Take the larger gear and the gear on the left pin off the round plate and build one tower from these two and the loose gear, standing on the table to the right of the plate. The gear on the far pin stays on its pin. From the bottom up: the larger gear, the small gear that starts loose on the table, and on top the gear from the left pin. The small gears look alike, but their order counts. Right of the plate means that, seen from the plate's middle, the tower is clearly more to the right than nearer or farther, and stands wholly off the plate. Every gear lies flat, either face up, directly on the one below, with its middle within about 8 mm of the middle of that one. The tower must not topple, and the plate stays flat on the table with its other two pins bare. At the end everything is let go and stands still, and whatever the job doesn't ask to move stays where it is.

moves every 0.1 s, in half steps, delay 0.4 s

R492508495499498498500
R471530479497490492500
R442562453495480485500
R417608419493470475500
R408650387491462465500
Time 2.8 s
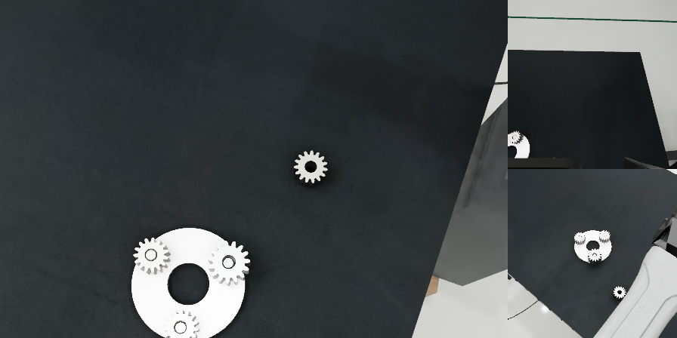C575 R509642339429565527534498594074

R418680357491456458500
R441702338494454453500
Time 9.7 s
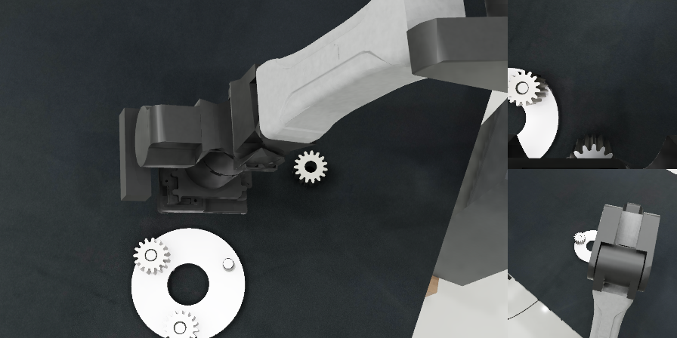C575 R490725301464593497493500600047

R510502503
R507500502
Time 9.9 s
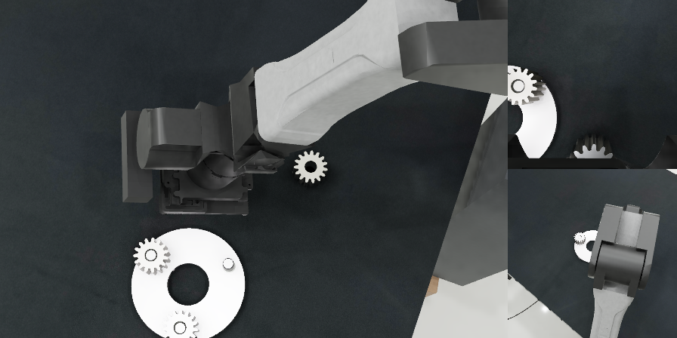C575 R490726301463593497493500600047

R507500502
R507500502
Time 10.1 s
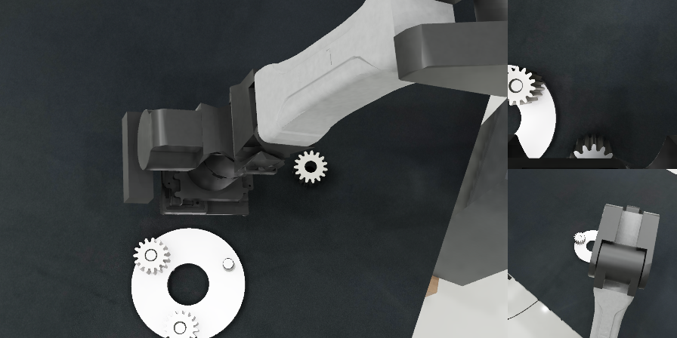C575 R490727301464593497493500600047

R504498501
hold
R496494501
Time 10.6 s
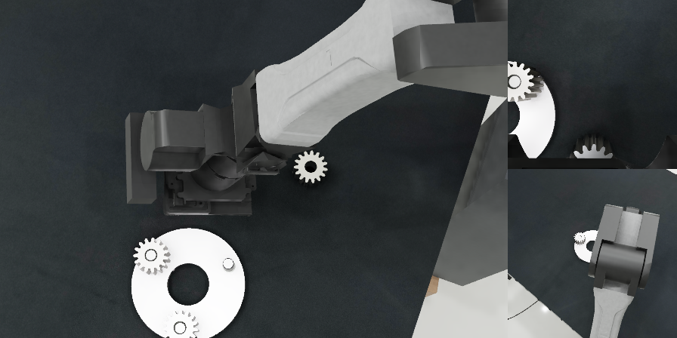C575 R492727301465594497493500600047

R496494499
R496494499
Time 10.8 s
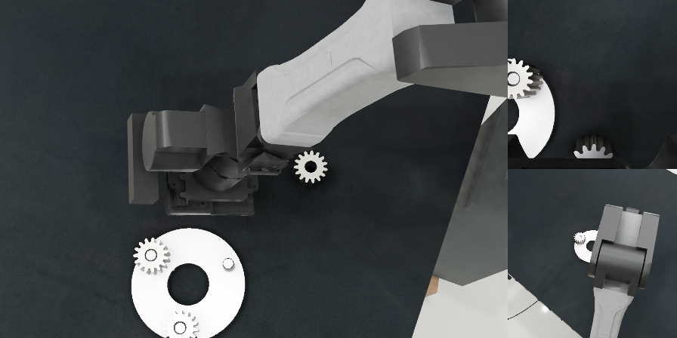C575 R492727301465594497493500600047

R496496499
R497498499500500500490
R499498498500500500514
R499498498500500500514
R499498498500500500511
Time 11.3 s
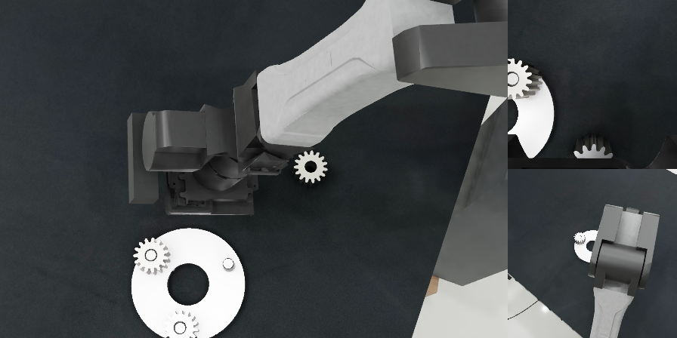C575 R492727302465594498493500600047

hold
hold
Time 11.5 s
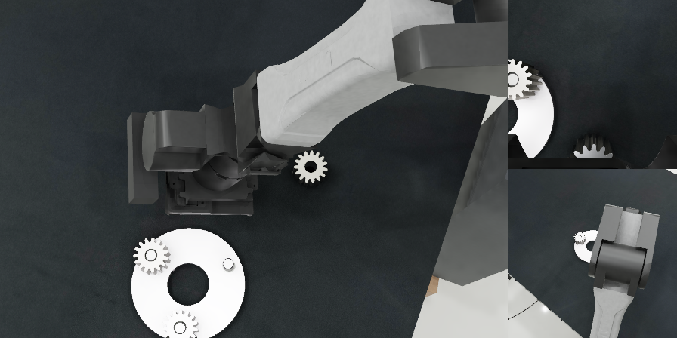C575 R492727302465594498493500600049

hold
hold
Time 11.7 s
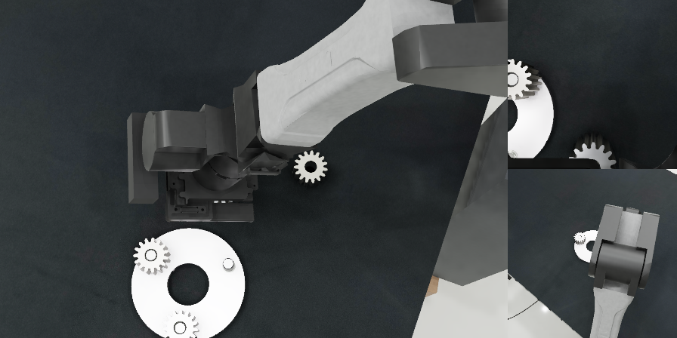C575 R492727302465594498493500600060

R483462500499500509515
R467426497498500518515
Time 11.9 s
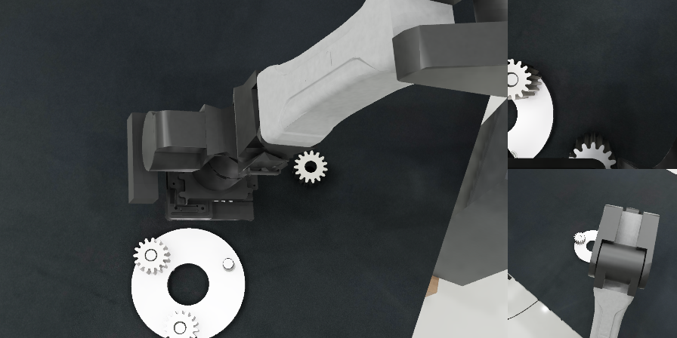C575 R492727302465594498494500600060

R471406498498500518506
R482408498498500511500
R515416501
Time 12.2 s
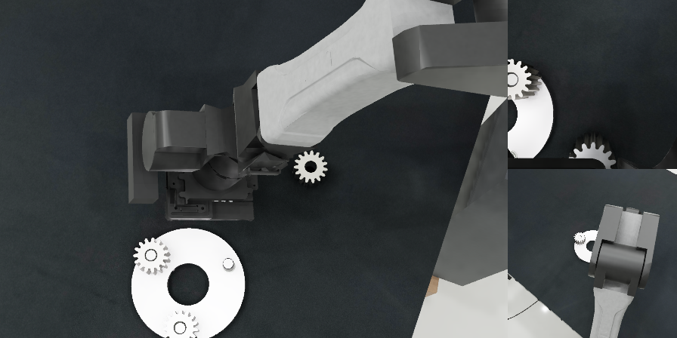C575 R491727302464593498494500600069

R534418500499500498500
R555434503
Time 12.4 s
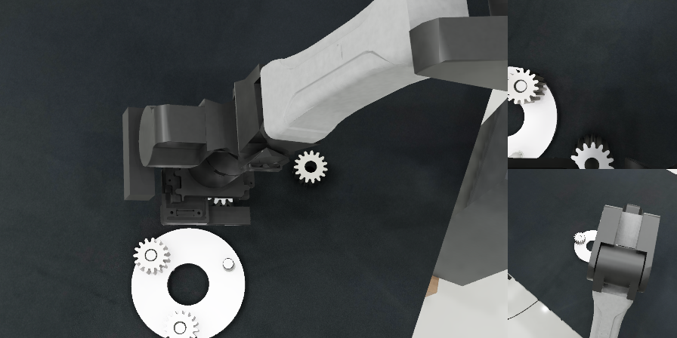C575 R488719301459591498494500600075

R574462505
R585494505499500492500
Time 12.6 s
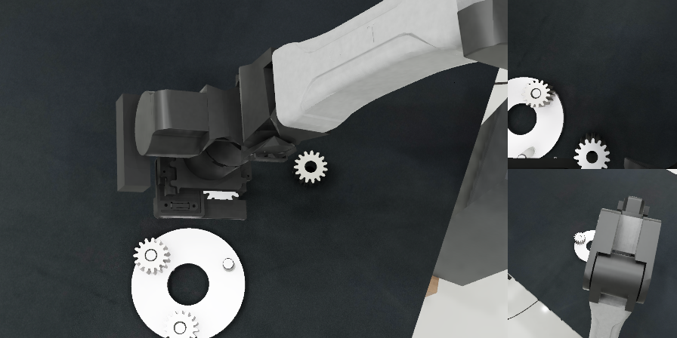C575 R489712302458591498494500600075

R592510507501500491500
R593508509
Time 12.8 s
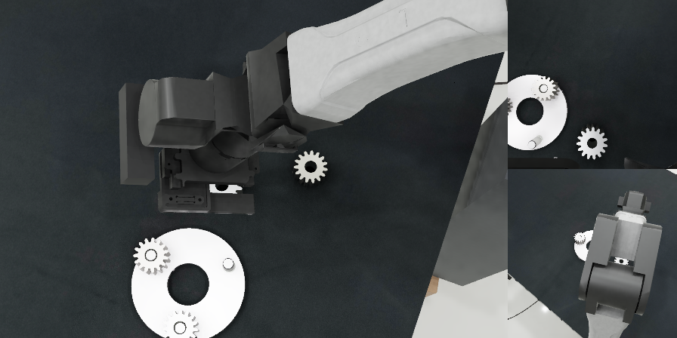C575 R491704302456590497494500600075

R571504508
R555516510499502498500
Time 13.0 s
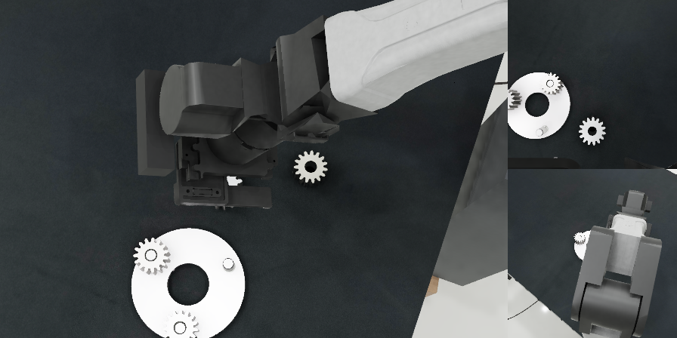C575 R498701302456590497494500600075

R552532513
R550536514500502494500
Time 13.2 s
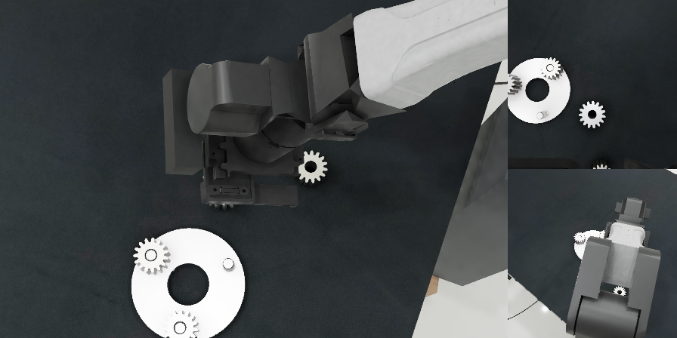C575 R506702303458591498494500600075

R540542511500504489500
R522542509500502489500
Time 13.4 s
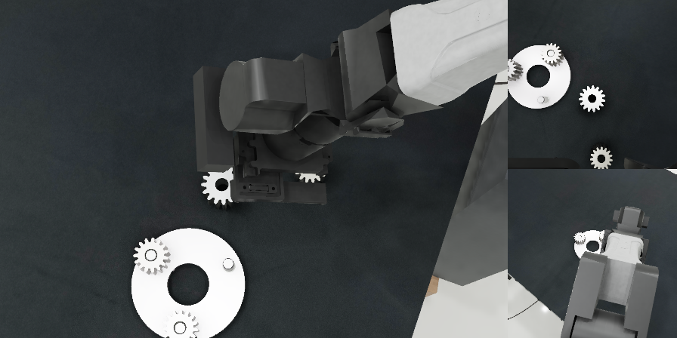C575 R509701303456590497494500600075

R522546509500502487500
R529554509500502483500
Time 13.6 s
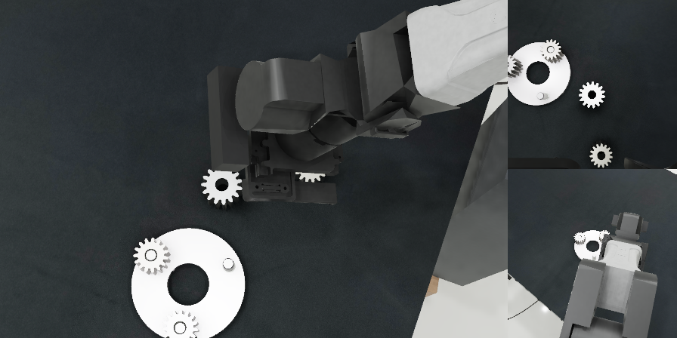C575 R513704304458591498494500600075

R533554509499504481500
R531550510500502483500
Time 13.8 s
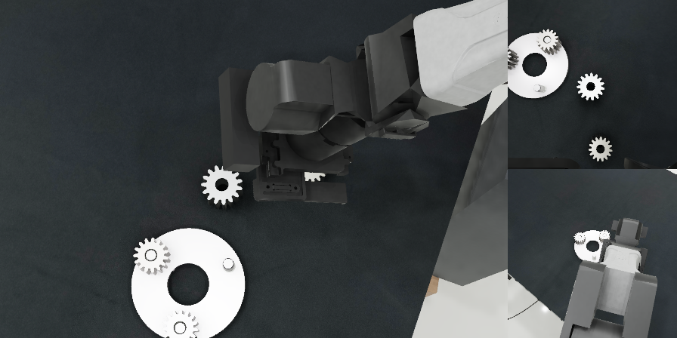C575 R513704304457590498494500600075

R529546509500502483500
R529546509500502483500
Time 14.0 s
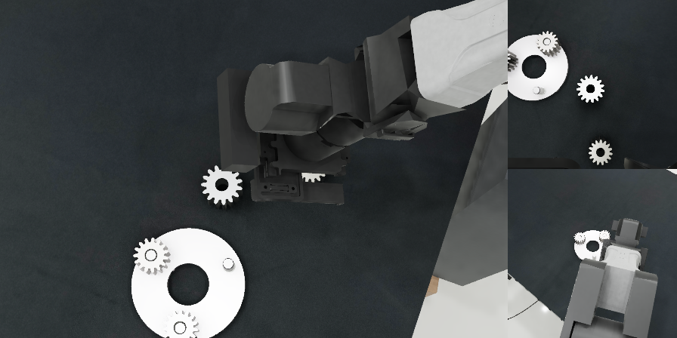C575 R514706304458591498494500600075

R529544509501502485500
R524540508500502487500
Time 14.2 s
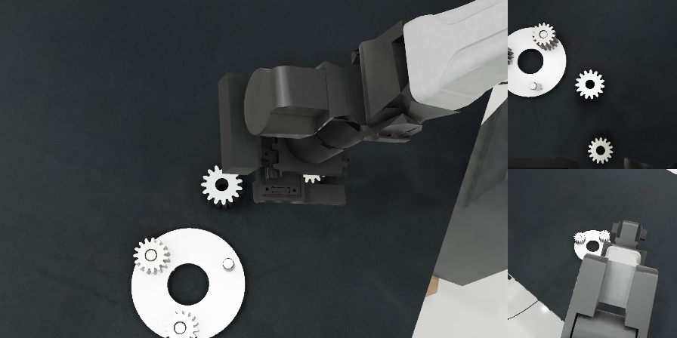C575 R514708304460591498494500600075

R524534508500502487500
R526532507500502487500
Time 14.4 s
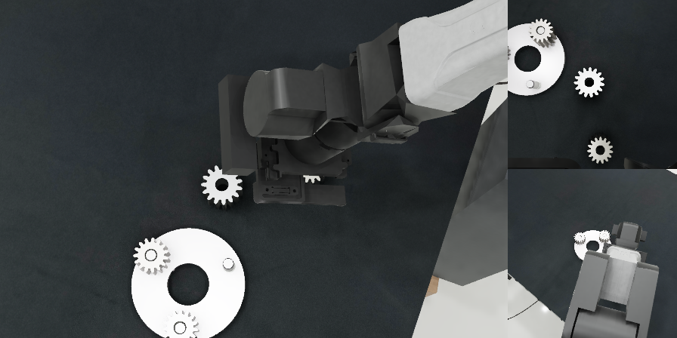C575 R515710304462592498495500600075

R526530507500502487500
R524528506500502487500
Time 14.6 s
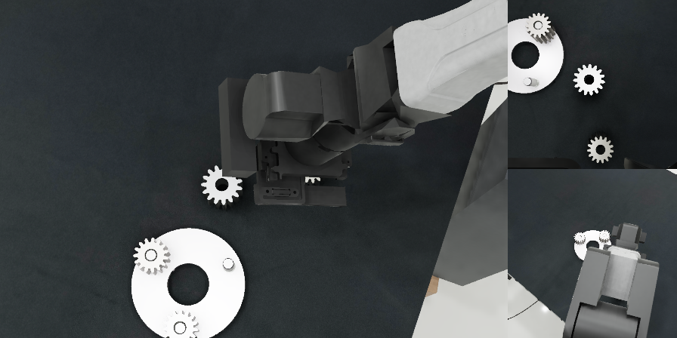C575 R515711304462592498495500600075

R524528506500502487500
R524528506500502489500
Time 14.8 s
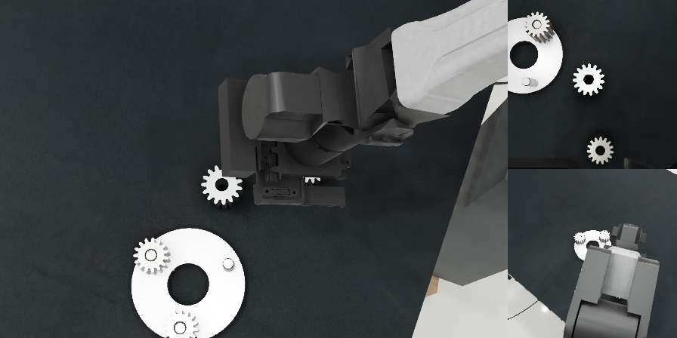C575 R515711304462593498495500600075

R521522505499502492500
R514512503
R503506501
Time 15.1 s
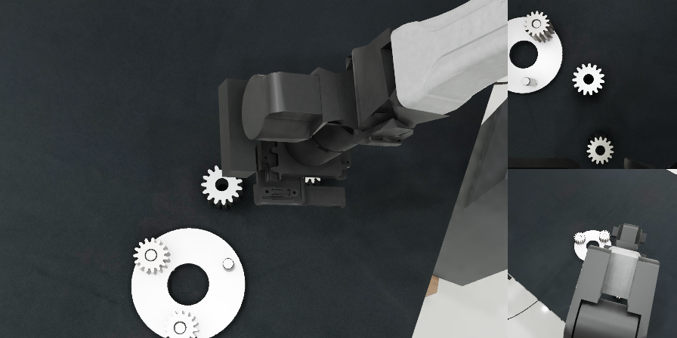C575 R516712305463593498495500600075

hold
hold
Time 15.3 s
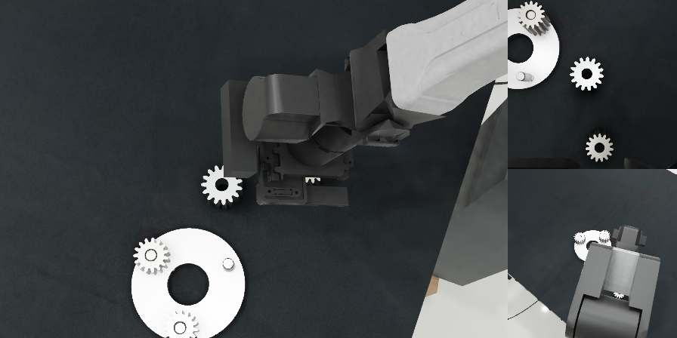C575 R518714305466594499495500600075

hold
hold
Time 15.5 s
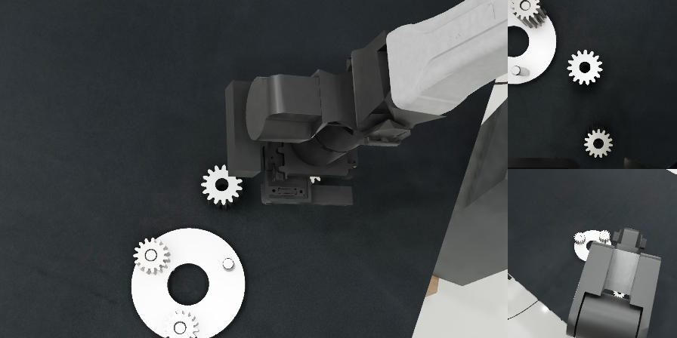C575 R519715305467594499496500600075

R497522503
R497544510500504500500
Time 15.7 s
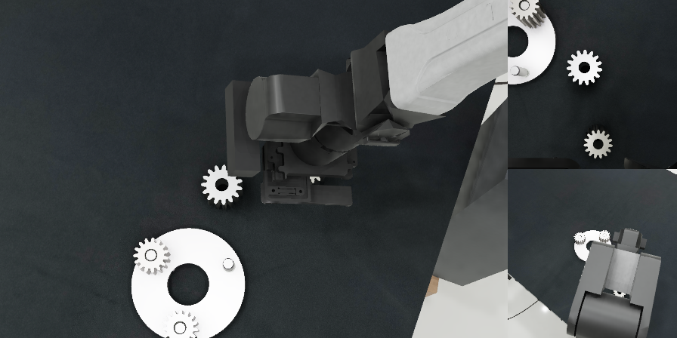C575 R519715305467594499496500600075

R504562511501504496500
R512566510500504494500
R507552506
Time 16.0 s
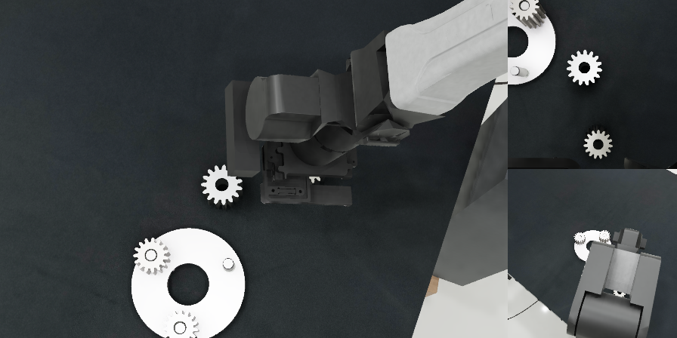C575 R517716306465594499496500600075

R506538504
R503520501499500498476
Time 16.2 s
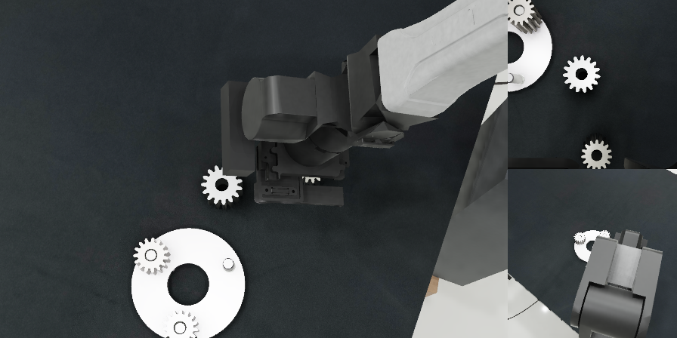C575 R517721307465594500497500600075

R502508499499500498476
R502502499500500500490
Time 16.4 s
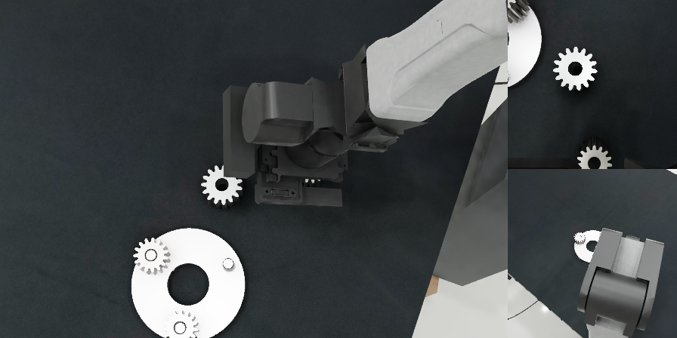C575 R517726307466594500498500600075

R499500498500500500508
hold
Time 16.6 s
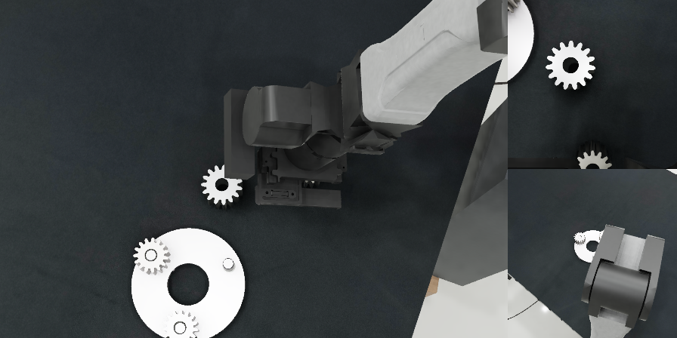C575 R517728307467594500499500600061

hold
hold
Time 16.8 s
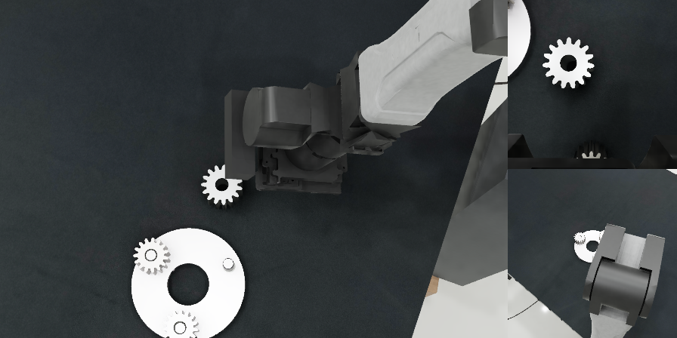C575 R518729308467594500499499600053

hold
R499500498500500500477
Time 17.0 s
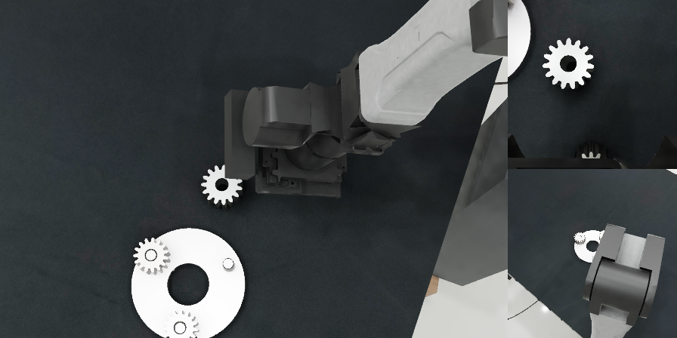C575 R517729308467594500499499600050

R499500498500500500477
R501500497500500500488
R499500498500500500489
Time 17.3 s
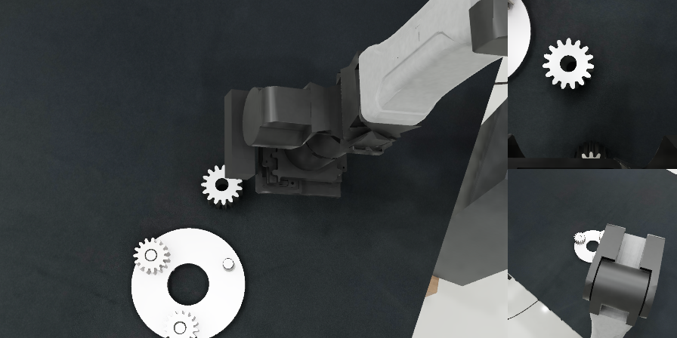C575 R517729308467594500499499600050

R499500498500500500489
R499500498500500500489
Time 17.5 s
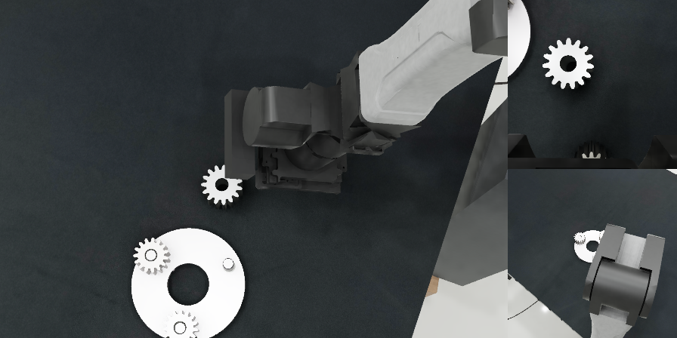C575 R518729308467594500499500600039

R470470498500500511490
R440440499500500523490
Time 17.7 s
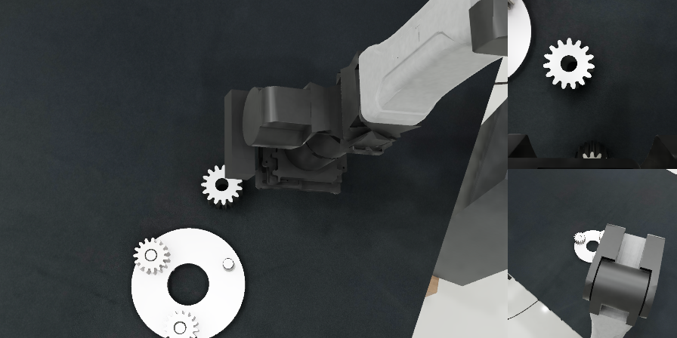C575 R518729308467594500499500600039

R442416500499500522490
R444392499500500523490
R430370494498498524490
R416360490498496524490
R398408482498494513490
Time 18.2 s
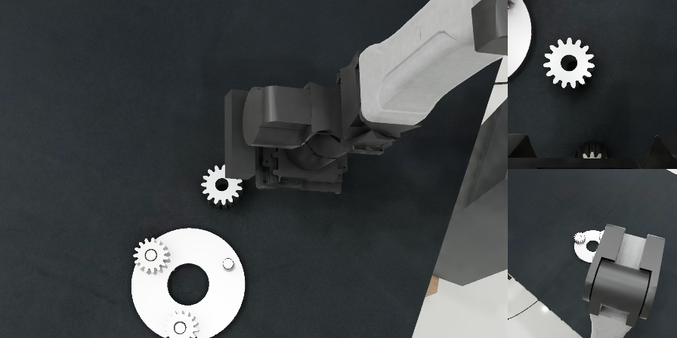C575 R517726308467594500499500600039

R391460476499494504490
R419494476500494500490
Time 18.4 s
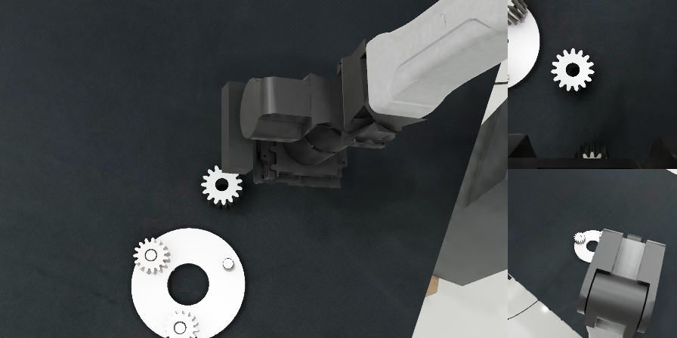C575 R516721308466594500499500600039

R434506477501494496490
R428494477
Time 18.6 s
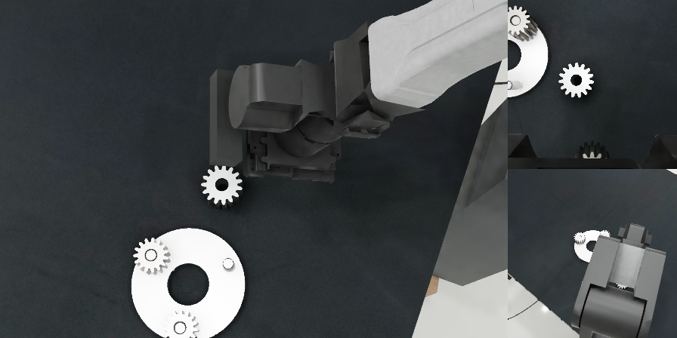C575 R510711307465594500498500600039

R409480478499496509490
R408486481499496515490
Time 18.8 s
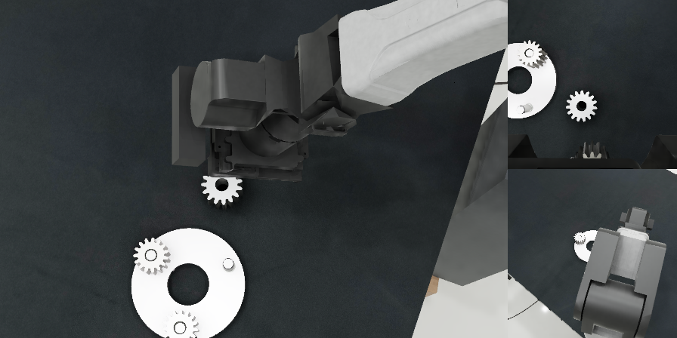C575 R502711305465594499496500600039

R428500484498496513490
R444512486500498511490
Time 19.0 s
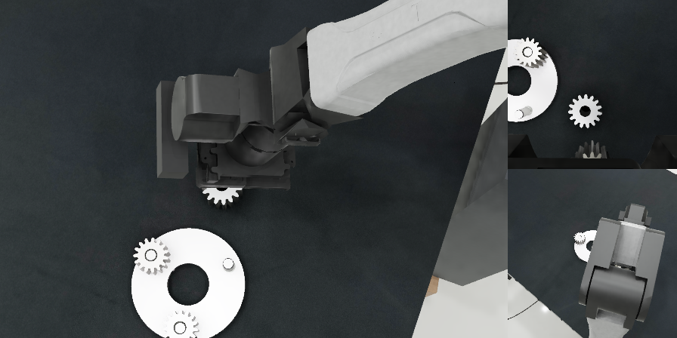C575 R500713304471596499495500600039

R466514489500498506490
R480506492
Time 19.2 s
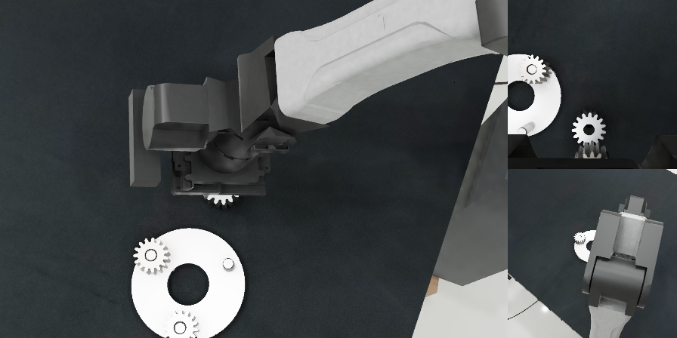C575 R493712303467594498494500600039

R485500495499498504490
R490500495
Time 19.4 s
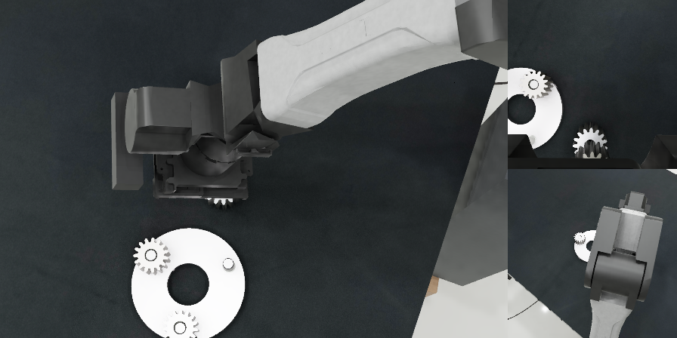C575 R490715302467594498493500600039

R496504495
R501508496500500500490
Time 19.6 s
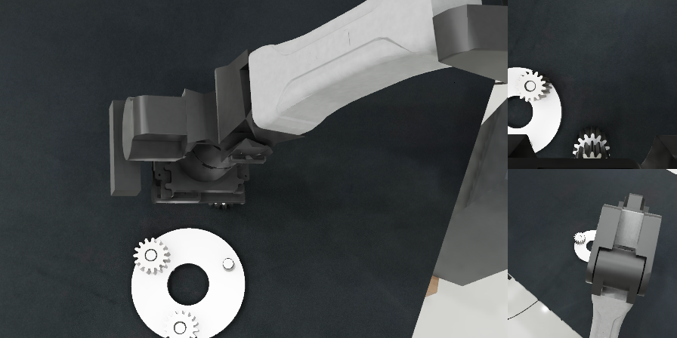C575 R490717302468595498493500600039

R506512498
R509514497
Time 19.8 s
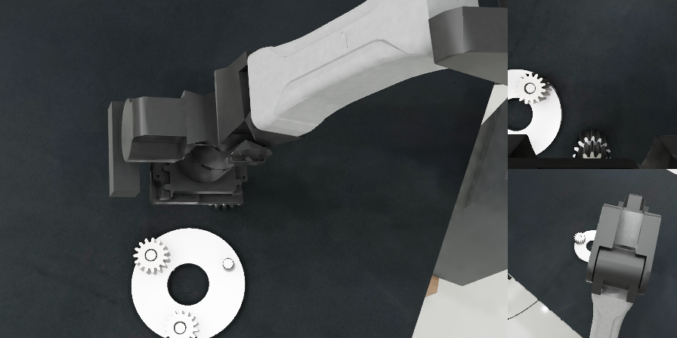C575 R489718302467594498493500600039

R508510497
R503504497
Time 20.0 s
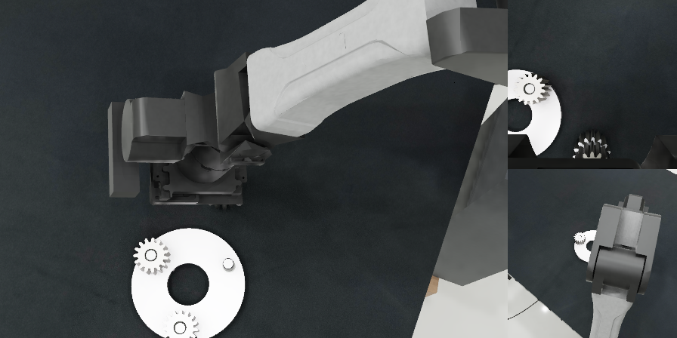C575 R489718302467594498493500600039

R499500496
R496498495
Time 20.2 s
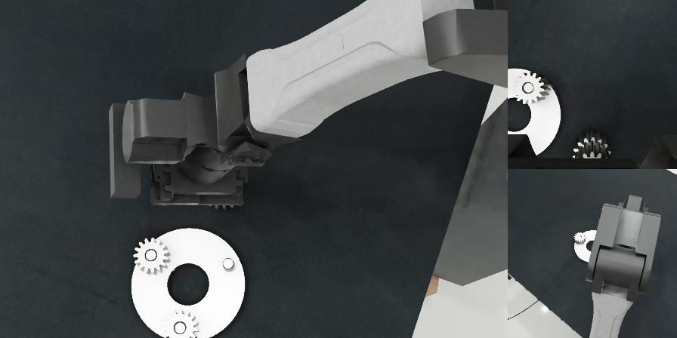C575 R490719302468595498493500600039

R496498495
R496498495
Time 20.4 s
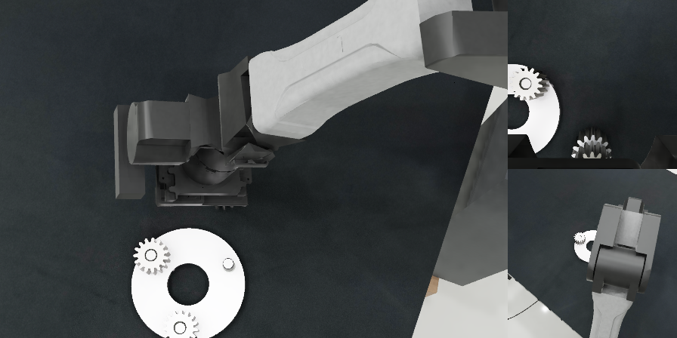C575 R491720302468595498493500600039

R497498497
hold
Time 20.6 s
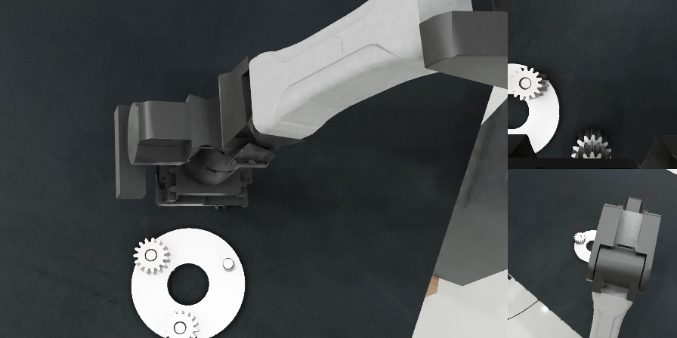C575 R491720302468595498493500600039

hold
hold
R502502499499500498490
